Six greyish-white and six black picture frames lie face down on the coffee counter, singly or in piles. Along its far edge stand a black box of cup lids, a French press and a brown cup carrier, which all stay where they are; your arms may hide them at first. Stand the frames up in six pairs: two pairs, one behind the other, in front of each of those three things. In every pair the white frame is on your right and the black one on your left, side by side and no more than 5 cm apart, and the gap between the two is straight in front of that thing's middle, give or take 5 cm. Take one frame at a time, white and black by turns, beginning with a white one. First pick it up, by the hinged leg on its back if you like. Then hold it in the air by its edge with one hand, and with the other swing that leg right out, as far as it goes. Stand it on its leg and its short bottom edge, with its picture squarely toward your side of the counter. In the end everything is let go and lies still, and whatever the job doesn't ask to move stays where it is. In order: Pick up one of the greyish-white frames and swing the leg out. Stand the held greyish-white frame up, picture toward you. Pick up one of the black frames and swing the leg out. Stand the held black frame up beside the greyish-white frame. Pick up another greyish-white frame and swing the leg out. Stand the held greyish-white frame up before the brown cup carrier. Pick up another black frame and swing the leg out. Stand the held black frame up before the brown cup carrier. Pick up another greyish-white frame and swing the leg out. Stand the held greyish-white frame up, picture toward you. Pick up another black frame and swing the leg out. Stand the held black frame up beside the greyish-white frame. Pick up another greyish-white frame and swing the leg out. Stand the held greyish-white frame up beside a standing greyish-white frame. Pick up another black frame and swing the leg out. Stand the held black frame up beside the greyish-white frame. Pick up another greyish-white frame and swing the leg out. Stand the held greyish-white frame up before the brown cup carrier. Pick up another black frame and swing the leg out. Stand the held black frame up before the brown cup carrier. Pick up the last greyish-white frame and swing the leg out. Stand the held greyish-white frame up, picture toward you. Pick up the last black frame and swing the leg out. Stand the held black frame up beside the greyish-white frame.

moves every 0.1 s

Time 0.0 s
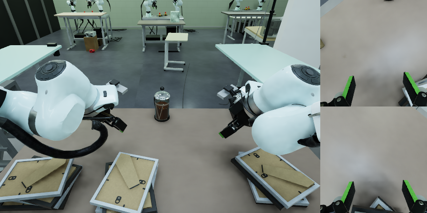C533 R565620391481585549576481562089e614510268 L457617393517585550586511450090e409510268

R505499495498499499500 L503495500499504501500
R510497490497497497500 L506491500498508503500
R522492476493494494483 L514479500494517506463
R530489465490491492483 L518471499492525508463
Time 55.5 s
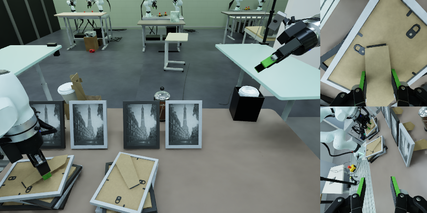C533 R581560397416549476515563576051e620514298 L406632351500600499426500567049e403515243

L505476506492500506490
L509460514489500509490
L512453517487500510490
L520451520488503511490
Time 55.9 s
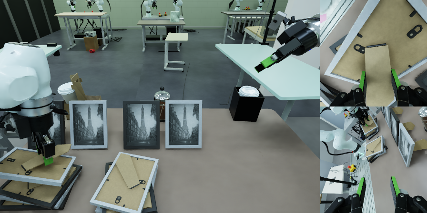C533 R581560397416549476515563576051e620514298 L410618355488598484427502568049e407512252

L525452521490506510490
L535462518495515509490
L543469515498522508490
L553480511502529506490
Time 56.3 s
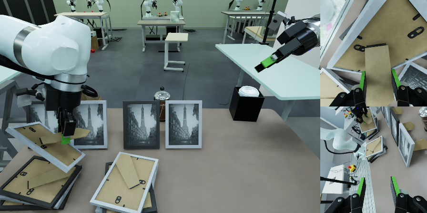C533 R581560397416549476515563576051e620514298 L427604362472595484447499585049e410510262

L556484509504533504490
L557487510506535502490
L558488510506535502490
L558487510506535501490
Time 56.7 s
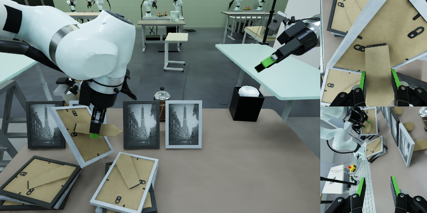C533 R581560397416549476515563576051e620514298 L452600366467594507497491600049e412510262

L559488511506535500490
L559488511506534499490
L559488512506534499490
L560487511506535498490
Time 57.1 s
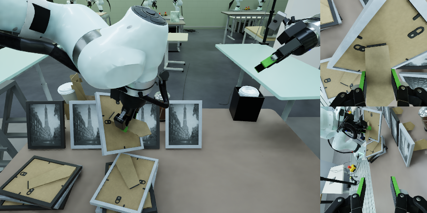C533 R581560397416549476515563576051e620514297 L478596370478593530547483587049e413510263

R499500500 L560486511505535498490
R492500500 L560485511505535497490
R484500500 L561483512505535496490
R471501501499501500500 L561483511504535495490
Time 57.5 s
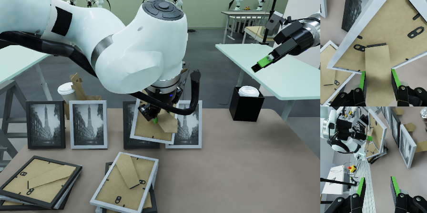C533 R576560397416549476515563576051e619514297 L504591374502591542583475550049e415510268

R464503502 L560482509502534495490
R460507502 L554481509502530495490
R462511501499500501500 L548482508501527496490
R471511500 L531487505501518497490
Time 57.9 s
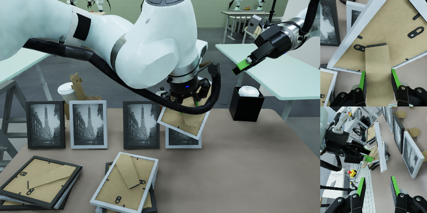C533 R561563397416548475515564575051e616513296 L525585377524589538595469511049e419511275

R479510500 L520489504500511498490
R490505501 L507493502501505499490
R495502500 L503494501
L500497501
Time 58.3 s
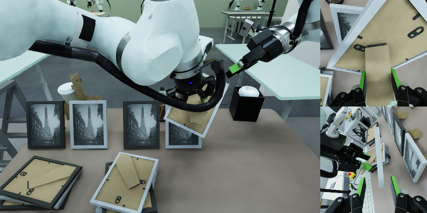C533 R557565397415547475515565575051e615513296 L528584377528589537595468505049e420511277

L500497501
L500496501
L500497500
L500498500
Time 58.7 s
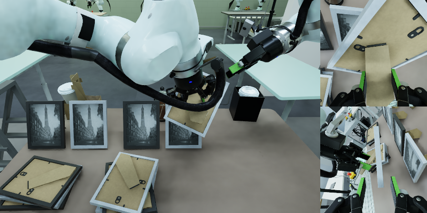C533 R557565397415547476515565575051e615513296 L528583377528588537595468504049e420511277

hold
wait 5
R495503499
R491506498502500500500
R482512496503500500500
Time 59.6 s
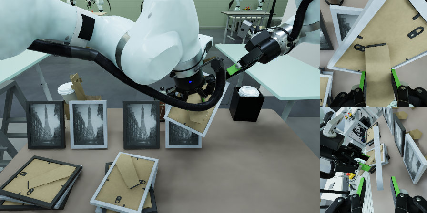C533 R554567396415548476514563576051e615513295 L528583377528588537595468504049e420511277

R477515494504500500500
R477515495503499501500
R482512496
R492506499501500500460
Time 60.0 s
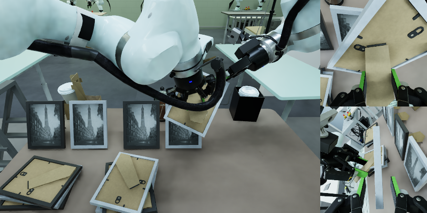C533 R546572394415548477513561578050e613513294 L528583377528588537595468504049e420511277

R496502500501500500460
R499500500500500500460
R500500499500500500462
R500500499500500500472
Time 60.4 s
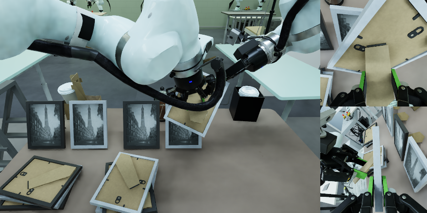C533 R545572394415548477513560579016e613513293 L528583377528588537595468504049e420511277

R500499500500500500482
R500500500500500500485 L499498499496501500490
R500500500500500500485 L498496499492502500490
R500500500500500500485 L497492498484505499490
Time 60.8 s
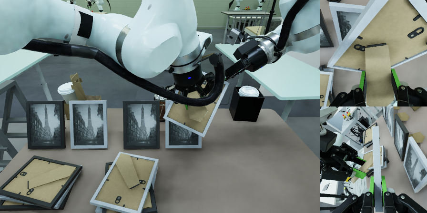C533 R545572394415548477513560579014e613513293 L528582377529591530595468505049e421511278

L497490499479507498490
L496488499476509497490
L495487501476509497490
L496489501481507498490
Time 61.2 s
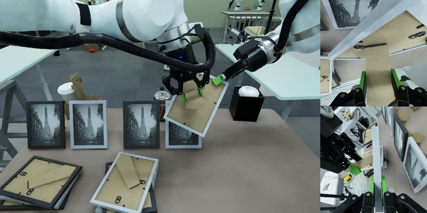C533 R545572394415548478513560579014e613513293 L526577376534594496594466505049e424513286

L497492502486505498490
L499496501493502499490
L499499501497501499490
L499500501499500500524
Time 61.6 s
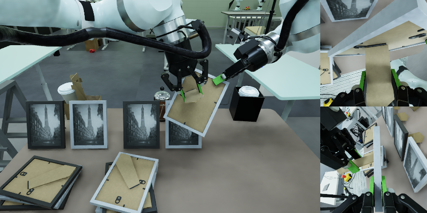C533 R545572394415548478514560578014e613513293 L526576376535593486594465504049e427515291

L499500501500500500524
L498496499500500500524
L497492497500500500517
R501499502498501499490 L491485491500501500506
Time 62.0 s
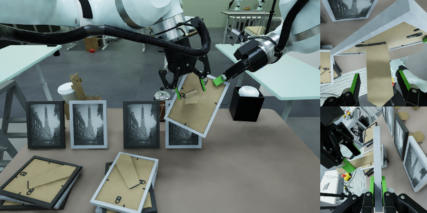C533 R546573394415548477513561578014e613513293 L525573376535593487594465504073e426514290

R504500502496502496490 L485480489501502501500
R513505504489506488490 L470489490503507502500
R521508505482509482490 L461501493505511502500
R530511508477514474490 L448520497506514502500
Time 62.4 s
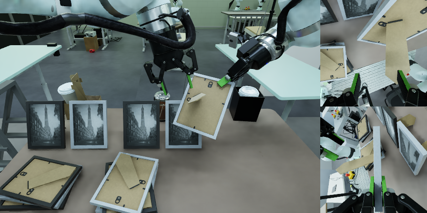C533 R552575395424560476535570562014e613513295 L512570373531594488594468491072e420512284

R535512510473517469490 L442529498507516503500
R537513511475520466490 L438533494507517504500
R536512511476522466490 L439531492507517504500
R537514512479525465490 L438529489507517503500
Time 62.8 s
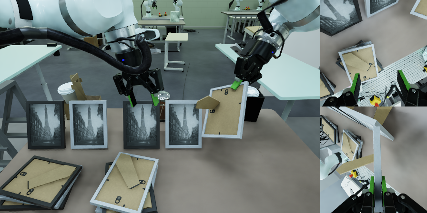C533 R568581399451581470581556519014e613516303 L486582371522597490591476465072e412510273

R537513512481526465490 L437529487507516503500
R537513514485527464490 L438529484506516503500
R536512513487527464490 L439528483505516504500
R536511513491528463490 L439528483504515504500
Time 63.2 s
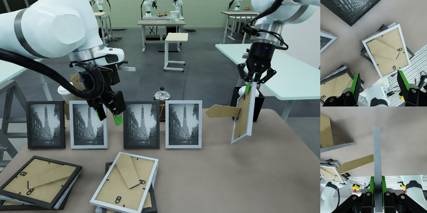C533 R584587404484592464596506473014e611521312 L460593365515599493581484444072e403511260

R537512513493529463490 L438529484505515504500
R538512514497528462490 L439530482505515503500
R537512514499528462490 L439531481504515504500
R537511515504528462490 L440532482503516504500
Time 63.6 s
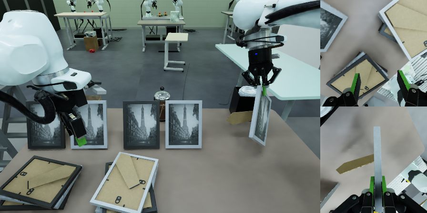C533 R600593410519590461565458436014e606527321 L434605357508600496567492426072e396515247

R537510513506527462490 L441533483503516504500
R538511513508524464490 L446532484503515504500
R536513513509522465490 L450531485503514504500
R528517513509516474490 L466522490503510503500
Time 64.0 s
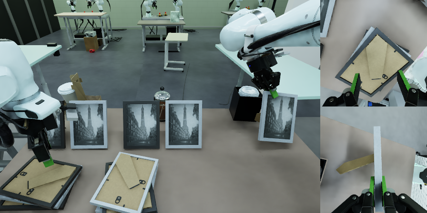C533 R616598414548577459513447416014e601534328 L413617351501600499551499414072e393518238

R520517511507510482490 L477516493502507502500e493506491
R510514508504505492490 L491507497501504501500e493503496
R504510506501501496490 L497504498
R500505504
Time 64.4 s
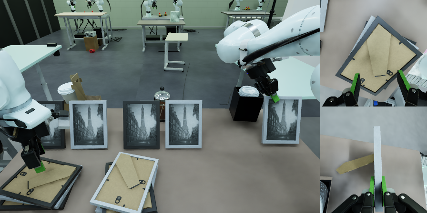C533 R619604417554573459501451413014e599537331 L408620350500600500547500412072e392520236

R499501503
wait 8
R500502500
R501504500
R501507500499499500490
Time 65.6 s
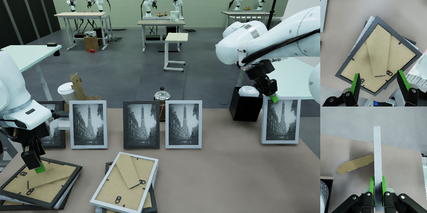C533 R619605417555573459501450413014e599538331 L408620350500600500547500412072e392520236

R501508499
R500507499
R500504499499499500490
R500502499499499500527
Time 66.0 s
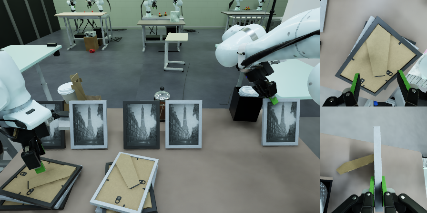C533 R620607417556572459502449414014e599538331 L408620350500600500547500412072e392520236

R500502499500500500527
R497499501500500500527
R495496503500500500518
R488486507499499501509
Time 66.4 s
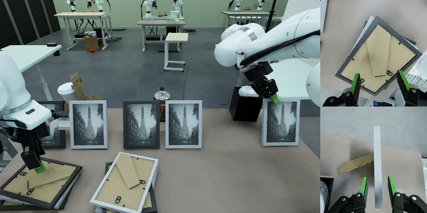C533 R618605418556572459502449414042e598539332 L408620350500600500547500412072e392520236

R483479510499499502500
R478475508497495506500
R477476504494491510500
R484485498494490510509
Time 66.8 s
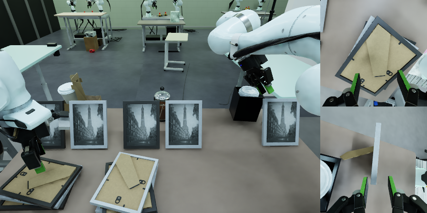C533 R610595421553575460515445418043e596543334 L408620350500600500547500412072e392520236

R489493495494490510509
R496502496497494506508
R499502499
R499502500
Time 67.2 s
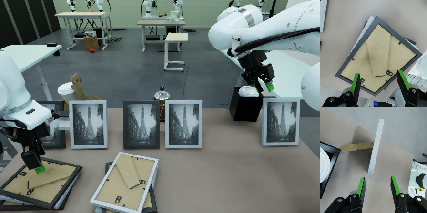C533 R609594419551576461525443421052e597541333 L408620350500600500547500412072e392520236

R499503500
R499502500
hold
hold
hold
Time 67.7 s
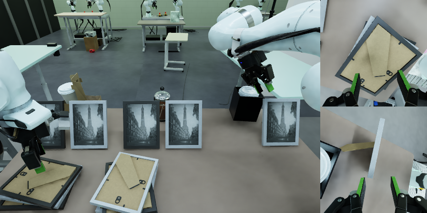C533 R608594419551577461525444421052e597541333 L408620350500600500547500412072e392520236

hold
R497499498499498502500 L501505500
R495498496498496504500 L502511500
R489493492495490508500 L503524500
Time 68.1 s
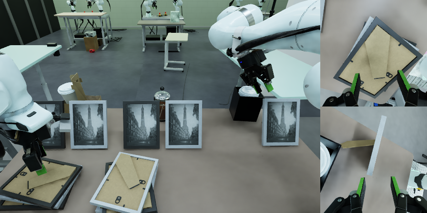C533 R607594418550578462531443424052e597539331 L409623349500600500546500411072e392519237

R485491489493485511500 L503533500
R481488485493481514500 L503535500
R479488483492479516500 L503530500
R479488482492478516500 L501517501
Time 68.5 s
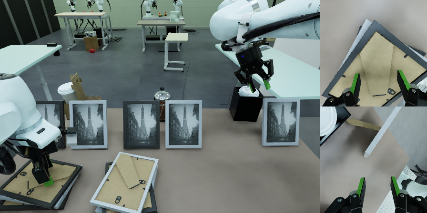C533 R598588412543584466562445444052e599531324 L410636349500600500546500411072e394516244

R479488483492477515500 L500509501
R478489484493477515500 L499502502
R478487483494477515500 L499502501
R479486483495476515500 L499501501500500499460
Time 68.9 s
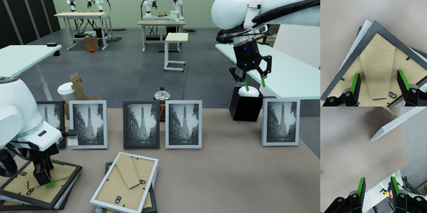C533 R588583405535589471587458476052e601524315 L410637349500600500547500411071e394516245

R479487483495476514500 L500501501500500499460
R478487483495476513500 L500500500500500500460
R479487484496475513500 L501501499499500500460
R478487484497475513500 L500500498499499501460
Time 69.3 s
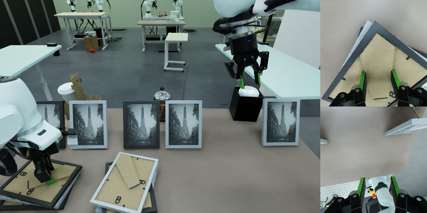C533 R578577398527593476596476513052e603519307 L410636350500600501546501411049e394516245

R479486483497475513500 L500498499499499501460
R478486484497475512500 L503487501496500505460
R478487485498474512500 L506476504495500508490
R478487484499474512500 L513460511493500513490
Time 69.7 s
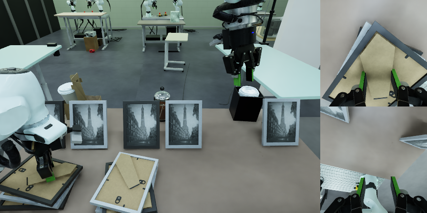C533 R568571391518597481587494549052e604515298 L412630350492600495546500411049e396515247

R479486483500474512500 L517454513492500514490
R478486484500474511500 L524452515491496515490
R477487484500474510500 L530452516491493514490
R477488484501474510500 L539459515491484511490
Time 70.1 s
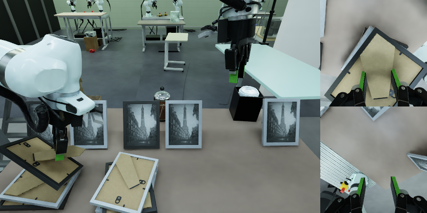C533 R559565384509599486562506579052e605512289 L423613355474595482554499416049e403511260

R477488484502473510500 L546464515493476509490
R477487484503473509500 L552473515493469508490
R476488484503473509500 L556476513493465507490
R476489485504474509500 L559479514492464505490
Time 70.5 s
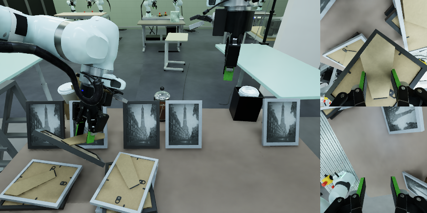C533 R548559377500600492525508597052e607511281 L444603361477589461586500449049e414511281

R477489485504474509500 L558479514492464505490
R476489484505473508500 L558479513491464504490
R475490484506473507500 L560480513490464502490
R475491485507473507500 L560480513490463500490
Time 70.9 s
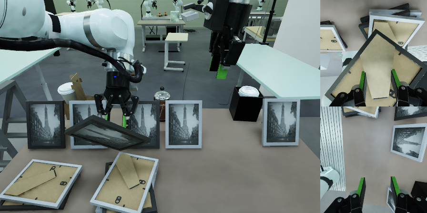C533 R538554370490600498484500599052e608510274 L468596366499582443600502501049e422516298

R474491484507473507500 L558480514490463499490
R474491485507474506500 L558479513491464498490
R475492486508474506500 L559477513491464497490
R474493485509473506500 L557477512492465496490
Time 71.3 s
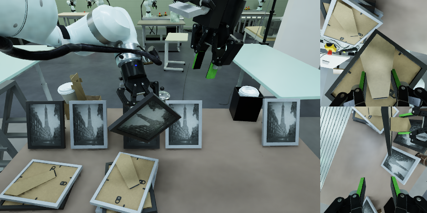C533 R526551364481598504448487584052e610510268 L492589372532574441585504552049e424519304

R474494485510474506500 L554478512493467495490
R477495487509478504500 L541482508495474496490
R480496490507481503500 L531484505497481496490
R488497494504487502500 L515490502498491498490
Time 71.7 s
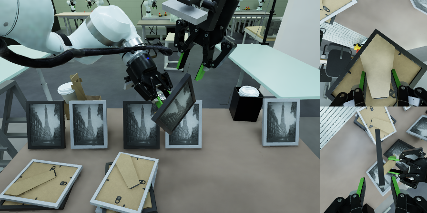C533 R517549358474596508426475563052e612510264 L508583376554568451563505577049e423517301

R493498497503493502500 L506495501499496498490
R498499499502497501500 L501497500
L501497501
L501496500
